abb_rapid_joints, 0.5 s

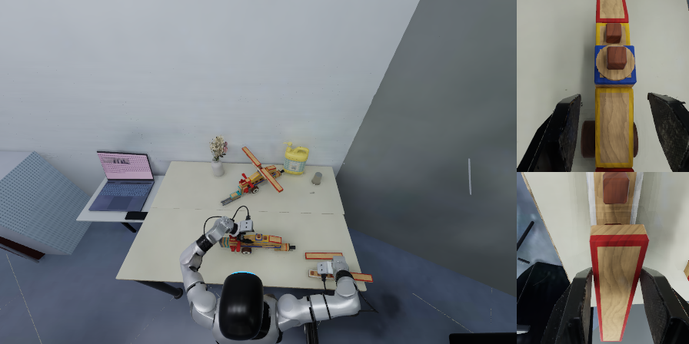R joints -86 -100 122 6 9 5 47, 180 -410 46, -2 -27 -96, 100 -9 1, 31. L joints -75 45 -47 4 -34 44 -64, 311 2 152, -2 -71 -70, -100 1 1, 51. Camera -57 -44 1066, 65 2 -76, 3 -100 -1
T_ROB_R: MoveAbsJ [-85.6,-99.7,121.5,5.7,9.3,5.2,46.7], vmax, fine, tool0;
T_ROB_R: g_MoveTo 31.0;
T_ROB_L: MoveAbsJ [-74.7,45.4,-46.9,4.5,-34.2,43.8,-63.9], vmax, fine, tool0;
T_ROB_L: g_MoveTo 50.6;

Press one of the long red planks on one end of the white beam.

T_ROB_R: MoveAbsJ [-85.2,-99.4,122.0,6.2,10.0,5.0,46.2], vmax, fine, tool0;
T_ROB_R: g_MoveTo 0.0;
T_ROB_L: g_MoveTo 51.2;
